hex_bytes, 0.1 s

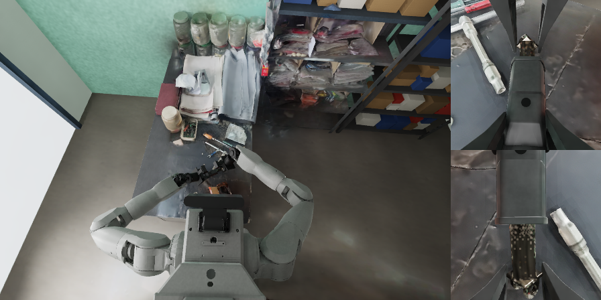R -2 1333 491, -40 90 -19, -42 1 91, 30. L -100 1316 444, 73 58 36, 45 -1 -90, 33. Camera 1373, 1 90 43, 100 -1 0

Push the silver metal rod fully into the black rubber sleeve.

8387FF7BD800800800BD2800800800800800800FFF
